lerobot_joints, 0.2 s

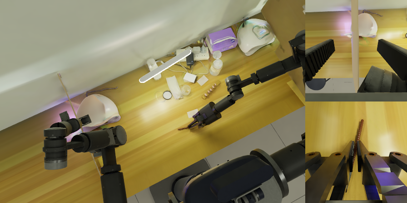R joints -8 63 -29 -102 85 26 -17, 320 -107 19, 0 57 -82, 100 0 1, 6. L joints 0 105 63 100 75 -148 -112, 462 385 423, 30 2 -95, -1 -100 -2, 75. Camera 133 202 1429, 27 -12 -95, -43 -90 -1
{"right_j1.pos": -7.9, "right_j2.pos": 62.7, "right_j3.pos": -29.3, "right_j4.pos": -102.3, "right_j5.pos": 85.3, "right_j6.pos": 26.3, "right_j7.pos": -17.3, "right_grip.pos": 8, "left_j1.pos": -0.3, "left_j2.pos": 105.0, "left_j3.pos": 63.0, "left_j4.pos": 100.4, "left_j5.pos": 75.3, "left_j6.pos": -147.9, "left_j7.pos": -111.7, "left_grip.pos": 100}

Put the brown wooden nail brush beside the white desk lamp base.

{"right_j1.pos": -7.8, "right_j2.pos": 62.6, "right_j3.pos": -29.3, "right_j4.pos": -102.4, "right_j5.pos": 84.8, "right_j6.pos": 26.2, "right_j7.pos": -16.3, "right_grip.pos": 0, "left_j1.pos": -0.2, "left_j2.pos": 105.3, "left_j3.pos": 63.2, "left_j4.pos": 100.4, "left_j5.pos": 75.4, "left_j6.pos": -147.9, "left_j7.pos": -111.9, "left_grip.pos": 100}
